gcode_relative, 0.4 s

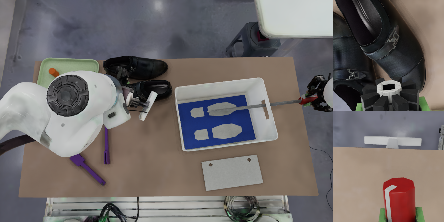R 519 -547 102, 0 4 -100, -99 -11 0, 29. L 527 140 215, 36 -5 -93, -88 32 -36, 49. Camera 305 3 847, 23 -1 -97, -2 -100 0

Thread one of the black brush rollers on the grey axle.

T1 G91 G1 X0.0 Y0.0 Z0.0 A0.0 B0.0 C0.0 S0.0
T2 G91 G1 X-2.0 Y-45.9 Z3.7 A-1.4 B-2.8 C3.5 S9.8
